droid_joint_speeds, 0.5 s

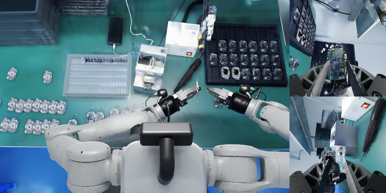R joints -83 12 33 -114 131 16 43, 326 -215 188, 51 82 -27, 0 -32 -95, 25. L joints 67 -55 -11 -108 -127 -12 -19, 323 -159 194, 50 -86 12, 0 14 99, 36. Camera -45 48 1195, 32 0 -95, 1 -100 0

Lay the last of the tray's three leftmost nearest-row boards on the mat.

[-0.01, -0.14, -0.02, 0.09, 0.03, 0.09, 0.22, 0.69, 0.00, 0.00, 0.00, 0.00, 0.00, -0.01, 0.00, 0.72]
